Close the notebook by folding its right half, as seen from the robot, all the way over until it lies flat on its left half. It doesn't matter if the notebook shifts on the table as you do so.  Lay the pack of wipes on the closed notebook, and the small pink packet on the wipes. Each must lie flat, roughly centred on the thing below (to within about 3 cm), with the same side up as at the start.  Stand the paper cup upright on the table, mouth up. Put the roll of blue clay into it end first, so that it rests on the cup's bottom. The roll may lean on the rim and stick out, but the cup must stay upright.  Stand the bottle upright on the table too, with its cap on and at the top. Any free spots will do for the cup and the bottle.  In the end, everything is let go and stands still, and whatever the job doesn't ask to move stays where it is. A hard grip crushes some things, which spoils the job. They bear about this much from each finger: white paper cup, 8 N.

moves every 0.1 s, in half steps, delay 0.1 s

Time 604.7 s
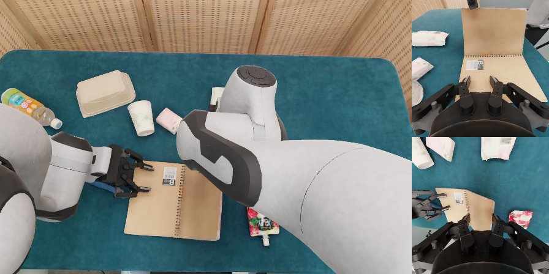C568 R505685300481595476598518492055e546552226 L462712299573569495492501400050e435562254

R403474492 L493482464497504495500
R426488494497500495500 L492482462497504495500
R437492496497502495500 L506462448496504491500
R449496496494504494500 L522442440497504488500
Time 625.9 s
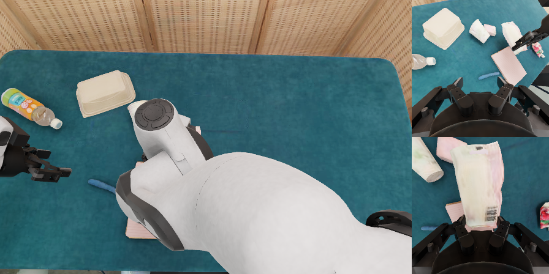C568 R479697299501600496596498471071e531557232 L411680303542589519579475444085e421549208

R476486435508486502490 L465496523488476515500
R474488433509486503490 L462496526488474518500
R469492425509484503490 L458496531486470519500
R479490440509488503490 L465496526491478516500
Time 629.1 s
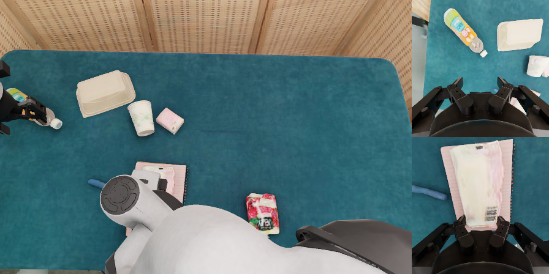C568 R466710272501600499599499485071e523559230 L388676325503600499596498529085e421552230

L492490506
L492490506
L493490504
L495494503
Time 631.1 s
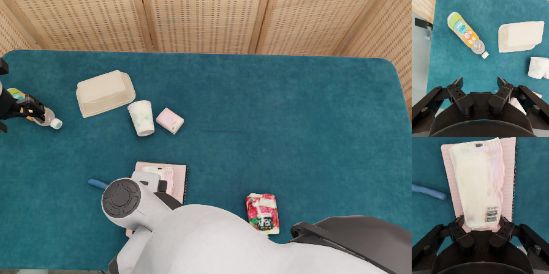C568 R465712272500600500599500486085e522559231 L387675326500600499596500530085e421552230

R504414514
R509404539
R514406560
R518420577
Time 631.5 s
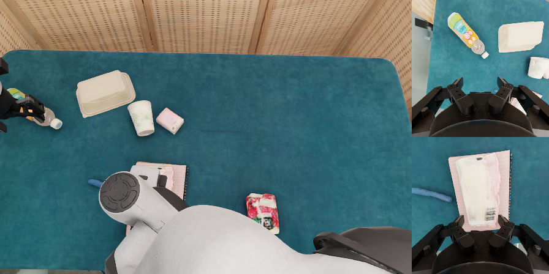C568 R465705275499600501599501485085e526557229 L386674326500600499596500530085e421552230

R514446560
R512464564495482496500
R511472570495468496500
R507478560493468497500
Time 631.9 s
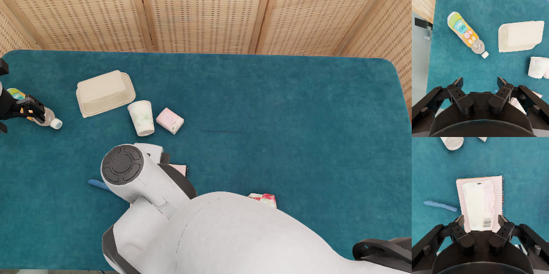C568 R468697286499600502599501488085e531555228 L387675326500600499596500530085e421552230

R506484573494464499500
R507490582493458497500
R504494567493464497500
R504498574493460497500
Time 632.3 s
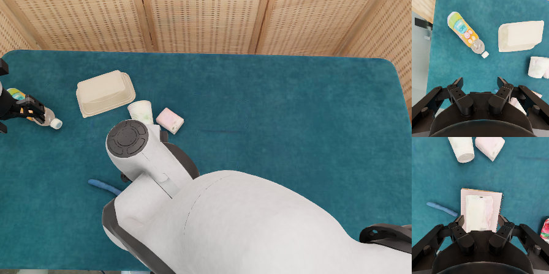C568 R470694296499600503600500505085e531556231 L387675325500600499596500530085e421552229

R504500582494456499500
R501500569494462499500
R503502577493460497500
R504502582493456497500
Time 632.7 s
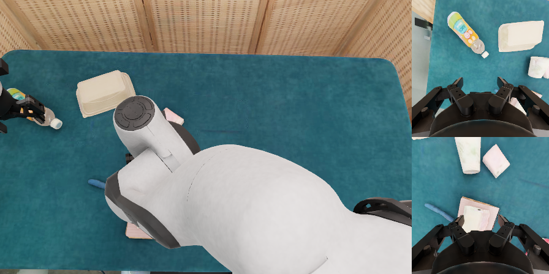C568 R471694307499600502597500523085e530558236 L387675325500600499596500530085e421552229

R501502569493462497500
R501504577494460499500
R501506581496454498500
R498506569496460498500
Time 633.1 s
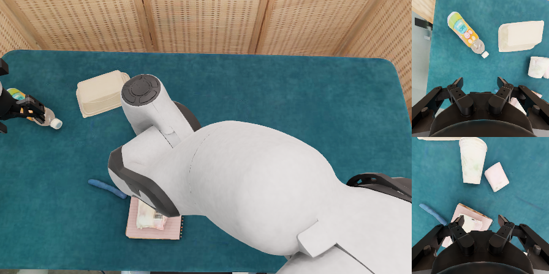C568 R473695318499600502591500541085e530562242 L387675325500600499596500530085e421552229

R500510575495458496500
R500512579493454497500
R498510569493462497500
R500514575494460499500
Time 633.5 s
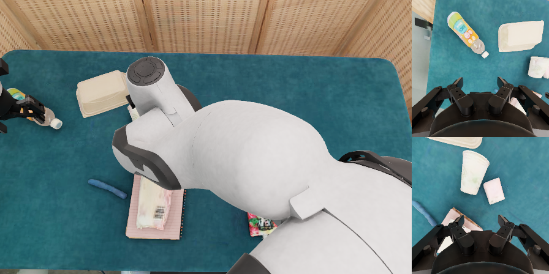C568 R475696329500600502582499558085e529566248 L387675325500600499596500530085e421552229

R498516573494460499500
R498516569494460499500
R497520560494466499500
R494522549494474499500
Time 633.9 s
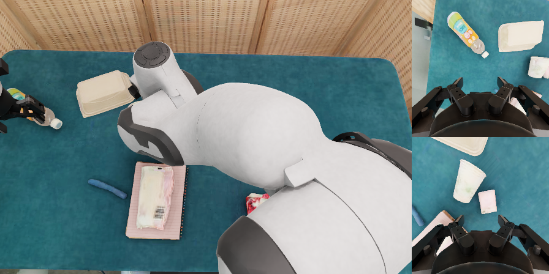C568 R476699339499600502571499571085e529570255 L387675325500600499596500530085e421552229

R494520538496480498500
R491518530496482498500
R492512524496486498500
R493508522494486499500
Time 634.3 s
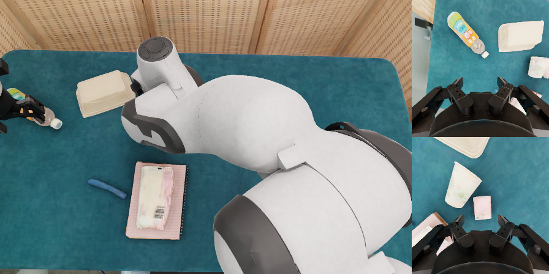C568 R476702345499600502565499576085e529575259 L387675325500600499596500530085e421552229

R494506521494488499500
R496506519494488499500
R496508519494488499500
R496504512496490498500
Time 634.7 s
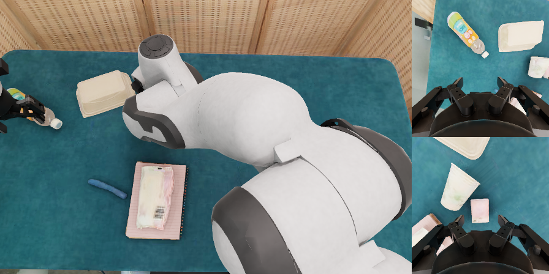C568 R476704347499600502562499578085e528577262 L387675325500600499596500530085e421552229

R496502508496492498500
R493498504496492498500
R494496502494494499500
R494494502494494499500
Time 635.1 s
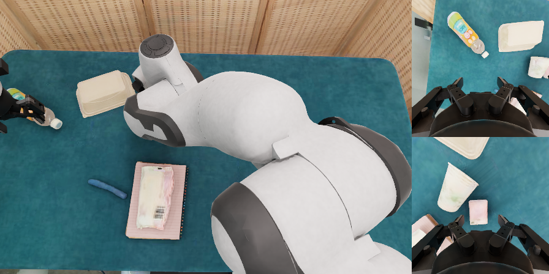C568 R477705349499600502561499579085e528578263 L387675325500600499596500530085e421552229

R494494502494494499500
R496494501494494499500
R496494501494494499500
R496494501494494499500
R494494499494494499500
R494496499494494499500
R494496499494494499500
R494496499494494499500
R496494501496494498500
R496494501496494498500
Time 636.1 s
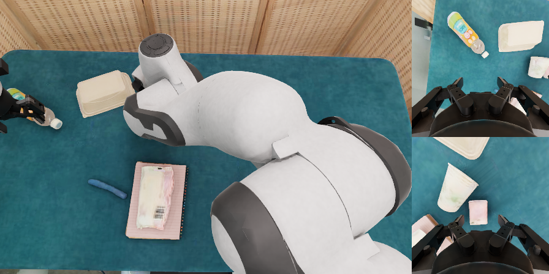C568 R477705349500600501561499579085e528578263 L387675325500600499596500530085e421552229

R494494502497494499500
R496496501
R497498499
hold
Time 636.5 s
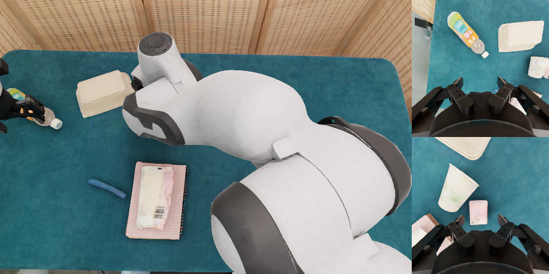C568 R476705349500600501560499580085e528579263 L387675325500600499596500530085e421552229

hold
R497498499
R497498499
R497496499
R496498501
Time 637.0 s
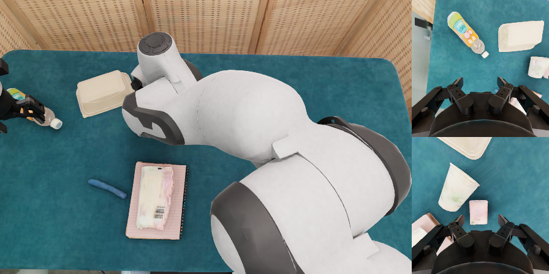C568 R476705349500600501559499581085e528579263 L387675325500600499596500530085e421552229

hold
hold
hold
hold
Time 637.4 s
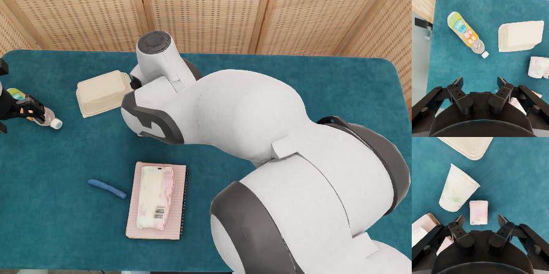C568 R476705349500600500559500581085e528579263 L387675325500600499596500530085e421552229

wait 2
R499514503
R498530508
R498540511
R496546512
R496540512501502502493
R499532513503502501493
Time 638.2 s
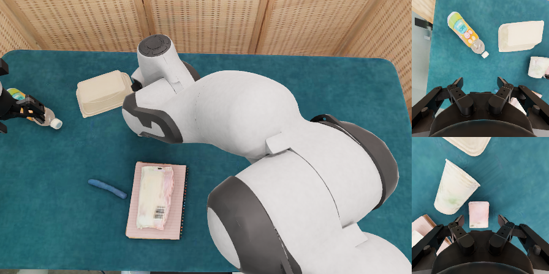C568 R476710349501600498559501581084e527582265 L387675325500600499596500530085e421552229

R498520511504502502487
R499512510506500501492
R499506510506500501474
R501502509506500501480
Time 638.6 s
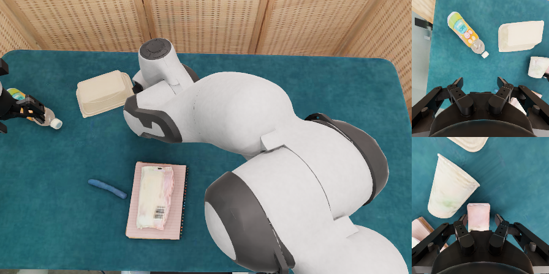C568 R476713349501600497559502581068e527584267 L387675325500600499596500530085e421552229

R501502509506500501483
R501502509506500501493
R501502509
R501502509
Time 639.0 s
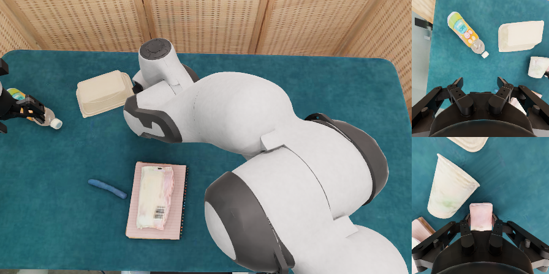C568 R475713349500600498559502581049e527584267 L387675325500600499596500530085e421552229

R502502506
R505502504
R506502501
R503502498
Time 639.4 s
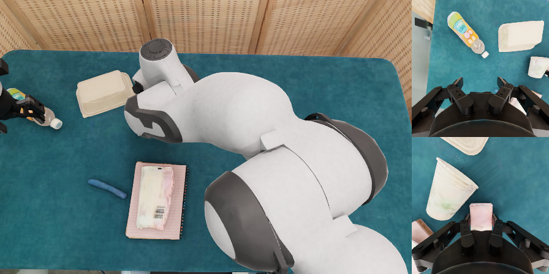C568 R475713350500600499559501581049e527584267 L387675325500600499596500530085e421552229

R503502498
R502500496
R502500496
R509472489
R517444482
R517424460499510498500
R519410435499522498500
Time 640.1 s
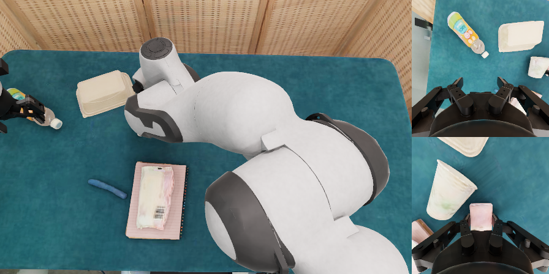C568 R475711351499600500559500581049e527583266 L387675325500600499596500530085e421552229

R517410414496530498500
R513420393496536498500
R507432377494538499500
R504442372494538499500
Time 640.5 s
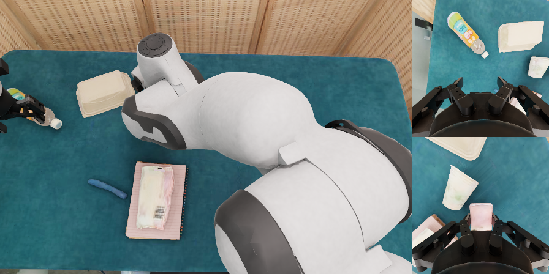C568 R477701345500600502568499573049e529575259 L387675325500600499596500530085e421552229

R499452369496540501500
R497458370497540502500
R495462374498540501500
R495468374498540501500
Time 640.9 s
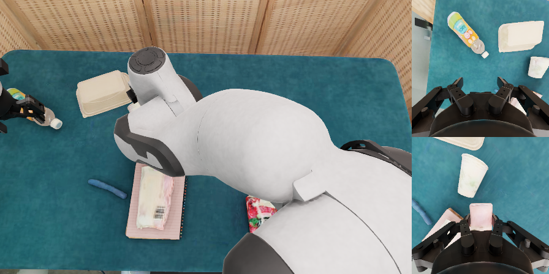C568 R475696330501600500579499561049e530566250 L387675325500600499596500530085e421552229

R493474375499542503500
R493476377499542503500
R493482377499542503500 L489504517503492501500
R493486377499542503500 L479508533504484502500
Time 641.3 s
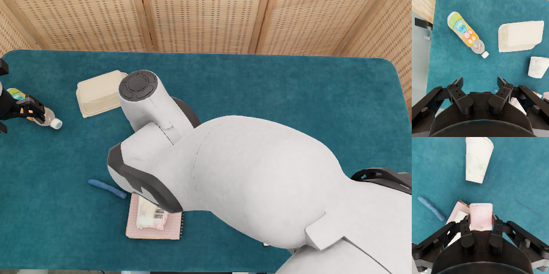C568 R473694315501600500589499546049e531561241 L387675326500600500595500530085e421552230

R492488380499542503500 L471512546505478504500
R492494380499540503500 L463516553506472506500
R492500383499540503500 L458520559507468507500
R492504387499538503500 L458520559507468507500
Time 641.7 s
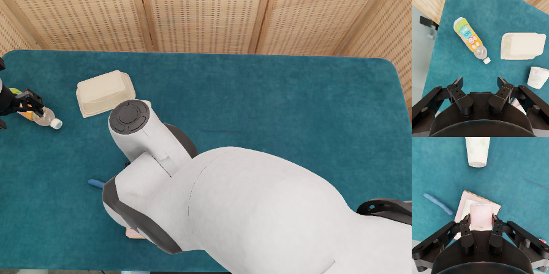C568 R470694300501600500596499530049e532557234 L384676331498600503591501540085e420553233

R495516402499530503500 L453526567507462507500
R497524416499520503500 L448532573510456508500
R503524443498514501500 L447540579511452509500
R504522463500510500500 L445546580512450511500
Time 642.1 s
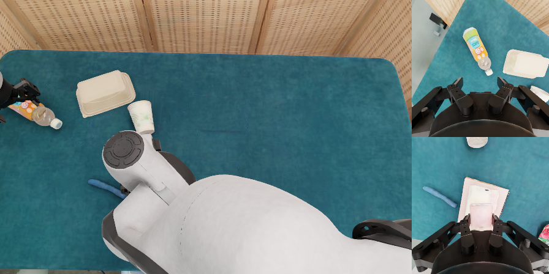C568 R468698288500600500598500519049e531556231 L378680339493599508581501558085e418556241

R506516479500508500500 L452554575509452511500
R503514486500506500500 L459552568509458511500
R502512489 L466546557508464509500
R502510489 L474540544506472508500
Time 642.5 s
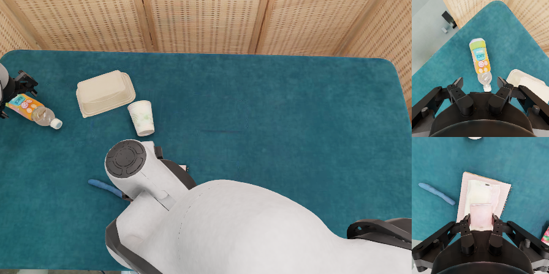C568 R469700286500600500598500518049e531556231 L372688347487599511566500576085e417561251

R503508491 L479534533504478507500
R503506491 L482526527504484507500
R503504491 L484520523503486505500
R503504491 L486516519503488505500
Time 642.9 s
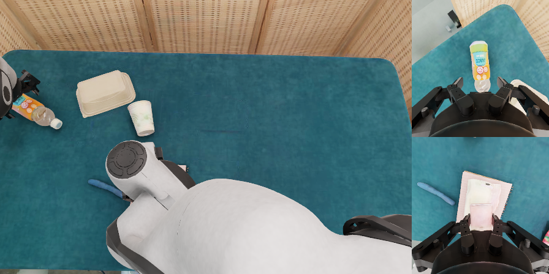C568 R469701285500600499598500517049e530557232 L370694351483598512557500582085e417565257

R503504491 L485512517503490505500
R503504493 L487512516502492506500
R503504493 L487512516501492504500
R503504493 L489508517501492504500
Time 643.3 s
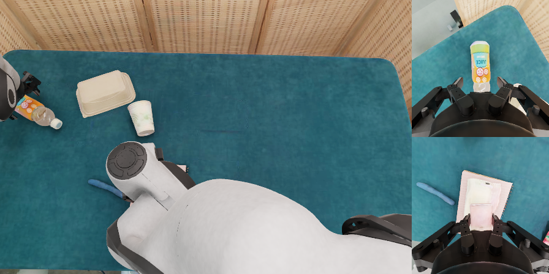C568 R469702285500600499599500517049e530557232 L369697352482598512553500585085e417567259

R503502493 L489504517502494503500
R503502493 L490498514
R504502495 L489496512
R504502495 L491494511
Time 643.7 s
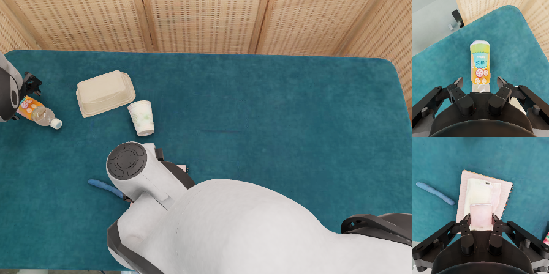C568 R469702285500600499599500516049e530557232 L369699352481598512551499586085e417568261

R504502495 L491494511
R504500495 L491494511
R504500495 L491494511
R502500496 L491494511
R502500496 L494496509
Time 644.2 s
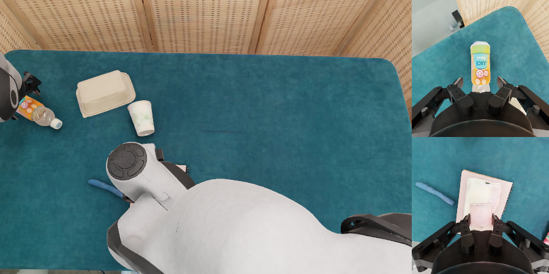C568 R469702285500600499599500516049e530557232 L369698353481597512550499586085e417568261

R502500496 L497498507
R502500496
R502500496
R502500496
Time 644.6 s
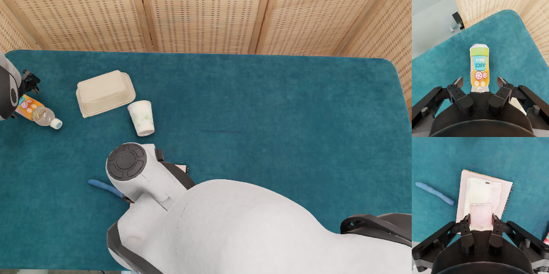C568 R469702285500600499599500516049e530557232 L368698354480597512550499586085e418569261

hold
hold
hold
hold
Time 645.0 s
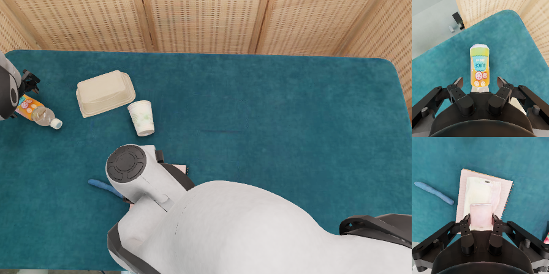C568 R469702284500600500599500515049e530557232 L368698354480597512550499587085e418569262

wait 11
L499522503
L497544507
L497558509
L496564512
L496554515
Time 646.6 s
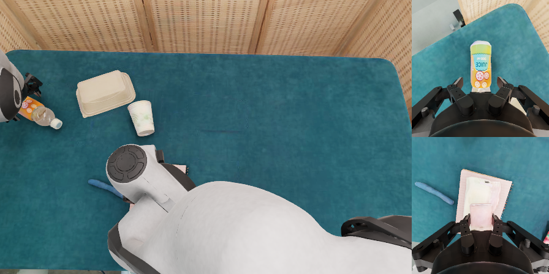C568 R469702284500600500599500515049e530557232 L368703353480598510549501587085e417571264

L498542516
L500528514506504501493
L502516513506504501493
R500500500500500500527 L502508511506504501460
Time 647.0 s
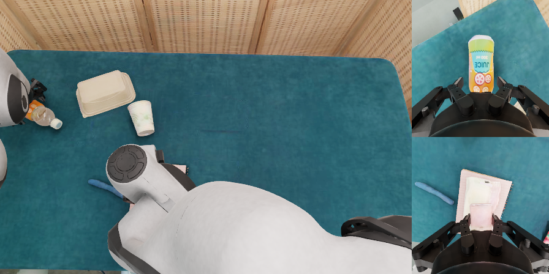C568 R469702284500600500599500515049e530557232 L367710353480598509549502587081e417575268

R500500500500500500527 L502502511506502501460
R500500500500500500524 L502500511507502500460
R500500500500500500514 L501500509507502500460
R500500500500500500505 L501502509506502501460
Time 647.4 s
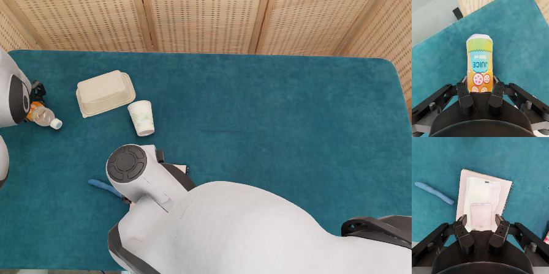C568 R469702284500600500599500515074e530557231 L368710354480597509549502587057e417576268

L500502507504502499460
L500502507504502499460
L500502507504502499460
L500502507
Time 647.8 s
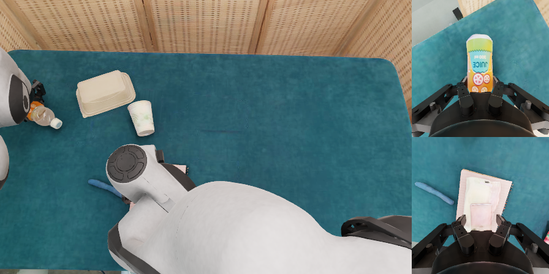C568 R469702284500600500599500515076e530557231 L367710354480597509549502587056e417576268

L500502507
L500502507
L501502504
R519464504500500500509 L499476503500504500490
R539428508500500500509 L497448499497506499490
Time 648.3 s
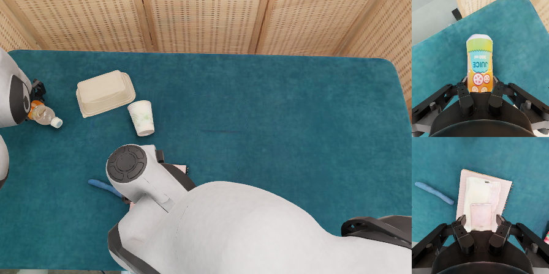C568 R469702284500600500599500515077e531556231 L368710355480597511549501587056e417576268

R564414510500500500506 L496444498488514501490
R583414509 L499446491481518501490
R594424507 L498452487475522502490
R577448499 L497464485478520503490
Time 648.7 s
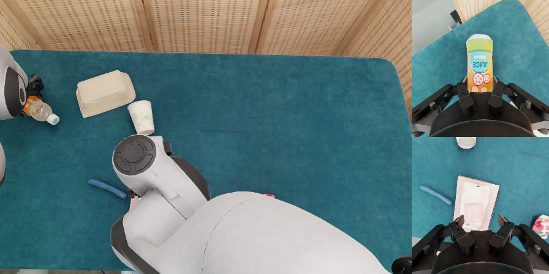C568 R476692287501600502599499515084e537553224 L367705356480598509554503584056e417574267

R577460499495504503500 L497470485476520504490
R579466500495506503500 L499472484473522503490
R588466502494510502500 L497470485470524506490
R573470502495508503500 L497474488474520505490
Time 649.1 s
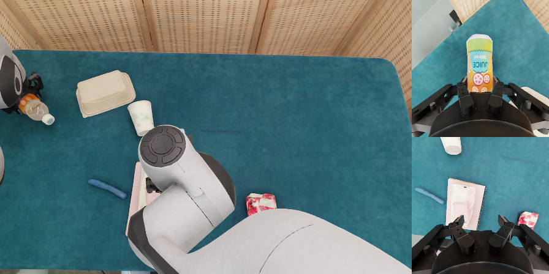C568 R488685288501600502599499513084e544550215 L367702356481598501562511578056e417574267

R574470503495508503500 L493474490476522507490
R579470503495508503500 L491476489473522506490
R587468504495508503500 L489476488471524507490
R572474503497508502500 L489480491476520507490
